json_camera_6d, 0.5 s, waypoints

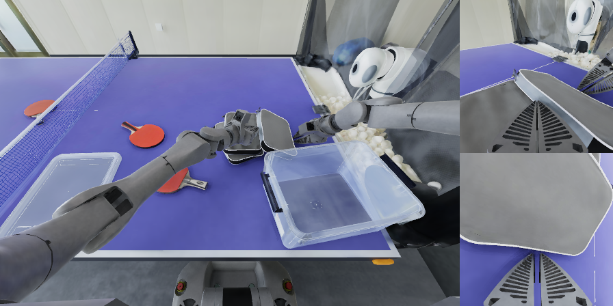R 319 -66 892, -26 18 95, -10 -98 16, 9. L 120 -109 842, 55 -22 81, 78 47 -41, 0. Base. Head 0 48. Camera 650, 0 -66 -75
{"right": {"position": [0.319, -0.066, 0.892], "rotation": [-0.959, 0.051, -0.278, -0.098, -0.983, 0.156], "gripper": 0.009}, "left": {"position": [0.120, -0.109, 0.842], "rotation": [0.288, -0.854, -0.433, 0.784, 0.470, -0.405], "gripper": 0.000}, "base": [0.000, 0.000, 0.000], "head": [-0.001, 0.844]}

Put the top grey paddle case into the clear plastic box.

{"right": {"position": [0.314, -0.070, 0.892], "rotation": [-0.960, 0.050, -0.274, -0.094, -0.984, 0.153], "gripper": 0.010}, "left": {"position": [0.120, -0.113, 0.840], "rotation": [0.286, -0.852, -0.439, 0.784, 0.472, -0.404], "gripper": 0.000}, "base": [0.000, 0.000, 0.000], "head": [-0.001, 0.843]}
